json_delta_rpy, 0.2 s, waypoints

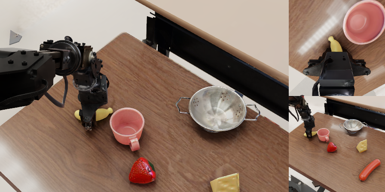R 296 165 12, 0 0 -100, -74 -67 0, 23. Camera 27 -180 619, 48 39 -79, 63 -78 0

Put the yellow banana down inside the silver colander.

{"arm": {"position": {"x": 1.9, "y": -1.0, "z": -4.2}, "rotation": {"roll": -0.2, "pitch": 0.4, "yaw": 0.0}, "grip": 0.27}}
